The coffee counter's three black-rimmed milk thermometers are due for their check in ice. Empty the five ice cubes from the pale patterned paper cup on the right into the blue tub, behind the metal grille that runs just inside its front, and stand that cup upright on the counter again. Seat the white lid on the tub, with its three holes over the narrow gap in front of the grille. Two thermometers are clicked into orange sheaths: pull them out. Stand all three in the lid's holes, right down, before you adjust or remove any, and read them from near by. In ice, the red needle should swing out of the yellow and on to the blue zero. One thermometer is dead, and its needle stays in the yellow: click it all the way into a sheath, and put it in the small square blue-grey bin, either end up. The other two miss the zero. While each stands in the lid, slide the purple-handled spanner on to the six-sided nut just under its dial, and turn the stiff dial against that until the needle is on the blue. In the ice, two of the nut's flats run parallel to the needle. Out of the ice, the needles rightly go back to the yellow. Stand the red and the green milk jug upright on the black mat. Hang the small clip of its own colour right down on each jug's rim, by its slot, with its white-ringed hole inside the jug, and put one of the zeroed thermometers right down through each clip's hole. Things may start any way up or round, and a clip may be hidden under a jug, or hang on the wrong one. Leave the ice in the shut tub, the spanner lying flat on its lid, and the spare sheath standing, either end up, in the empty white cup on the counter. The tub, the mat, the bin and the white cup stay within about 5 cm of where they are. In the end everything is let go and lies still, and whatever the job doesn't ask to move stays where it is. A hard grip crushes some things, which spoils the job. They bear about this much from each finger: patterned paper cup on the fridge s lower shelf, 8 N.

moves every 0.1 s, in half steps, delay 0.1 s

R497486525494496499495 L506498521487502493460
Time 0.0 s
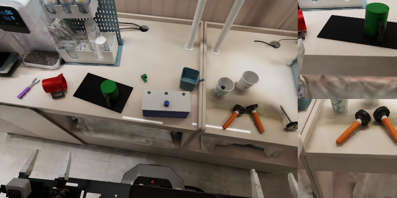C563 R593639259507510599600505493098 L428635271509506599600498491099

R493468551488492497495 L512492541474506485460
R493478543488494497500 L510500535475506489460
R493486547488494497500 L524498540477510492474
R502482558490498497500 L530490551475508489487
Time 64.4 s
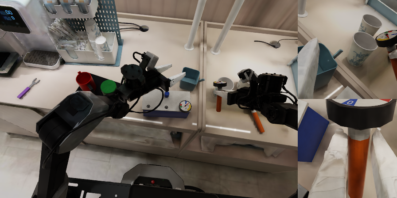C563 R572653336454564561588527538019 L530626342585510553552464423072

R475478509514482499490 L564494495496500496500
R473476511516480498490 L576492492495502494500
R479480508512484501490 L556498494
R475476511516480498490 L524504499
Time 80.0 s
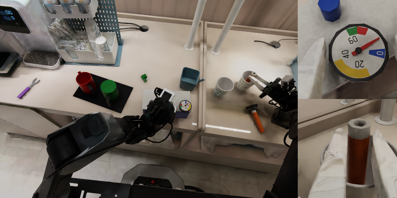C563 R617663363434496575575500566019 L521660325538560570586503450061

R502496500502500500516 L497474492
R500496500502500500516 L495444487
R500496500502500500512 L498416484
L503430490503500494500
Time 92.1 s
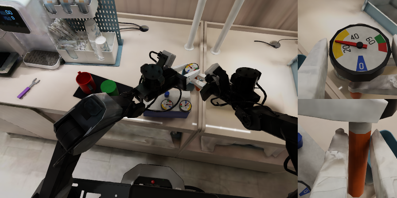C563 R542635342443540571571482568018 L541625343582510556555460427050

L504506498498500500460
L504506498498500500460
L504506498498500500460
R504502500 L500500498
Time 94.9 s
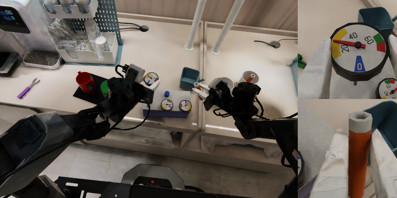C563 R548649339442539571571481568018 L502627332551532579585493448050

L472514479505492510490
L480510482505494508490
L487504487504496504490
L499502490
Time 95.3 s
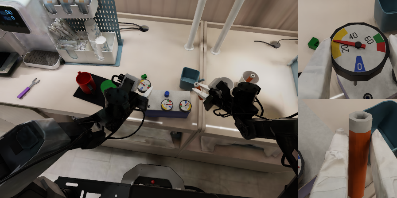C563 R549649339442539571571482568018 L498631329545535582588500452050

L505502493
L508504495
L506508495
L506510495
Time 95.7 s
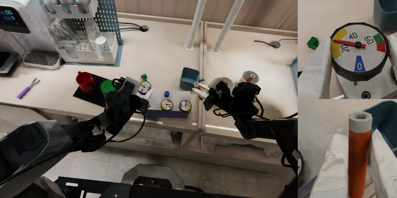C563 R549649339442539571571482568018 L498633328545533583588500452050

L508510495
L506506497
hold
L500496500
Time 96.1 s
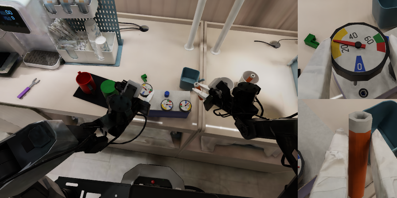C563 R549649339442539571571482568018 L499635327545534583588500452050

L500494500
L500494500
L500494500
hold
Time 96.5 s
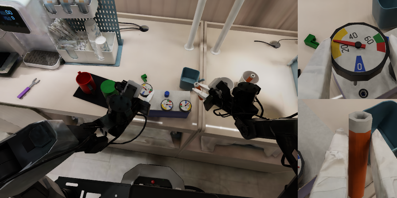C563 R548649339442539571571482568018 L499635327545533583588500452050

hold
L504504498496500500490
L508510495
L508506497496500500490
L508506497
L508510497496500502490
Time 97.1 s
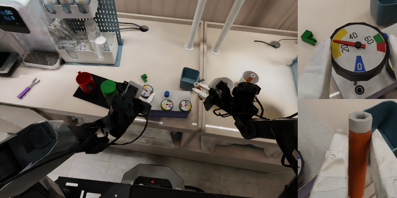C563 R548649339442539571571482568018 L500636326545535582588499452050

L506510497
L508510497498500502490
L508510497496500502490
L508510497
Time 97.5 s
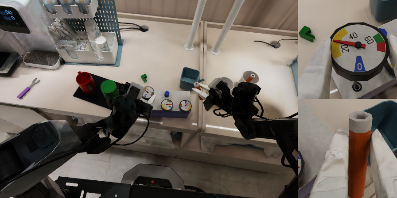C563 R548649339442539571571482568018 L502638325544538581588499452050

L504502500
hold
L500506502
L500512500
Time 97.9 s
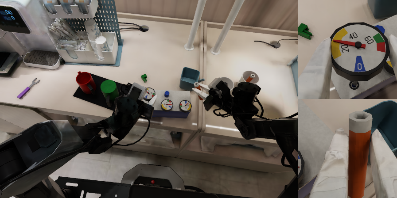C563 R548649339442539571571482568018 L502638325545538581588499452050

L500514500
L494512501
L492508503
L496504498
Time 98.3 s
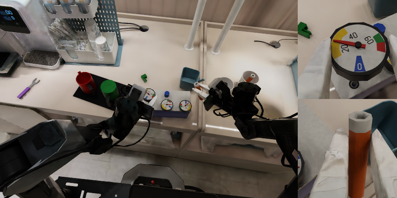C563 R548649339442539571571482568018 L502640325545538581588499452050

L500504496
L506502497
L510502501
L509506505
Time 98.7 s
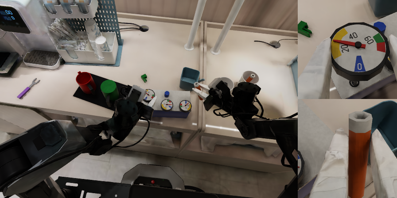C563 R548649339442539571571482568018 L502641325544538581588499452050

L507506507
L501508508
L495510509
L492510505
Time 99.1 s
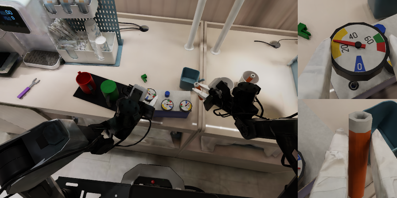C563 R548649339442539571571482568018 L503641326545538581588499452050

L488508501
L494512499
L498516496
L502514496
